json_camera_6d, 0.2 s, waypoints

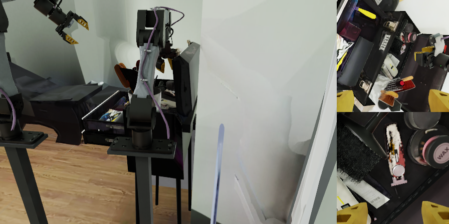R -5 -207 1108, 13 85 51, 83 -37 41, 47. L -377 -334 993, 65 49 58, 62 -78 -4, 65. Camera 409, 0 -91 -41
{"right": {"position": [-0.005, -0.207, 1.108], "rotation": [-0.537, -0.375, 0.755, 0.833, -0.374, 0.407], "gripper": 0.047}, "left": {"position": [-0.377, -0.334, 0.993], "rotation": [-0.435, -0.390, 0.812, 0.622, -0.782, -0.042], "gripper": 0.065}}

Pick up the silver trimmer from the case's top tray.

{"right": {"position": [0.019, -0.167, 1.123], "rotation": [-0.635, -0.291, 0.716, 0.766, -0.362, 0.532], "gripper": 0.046}, "left": {"position": [-0.325, -0.361, 0.990], "rotation": [-0.406, -0.140, 0.903, 0.393, -0.919, 0.035], "gripper": 0.065}}
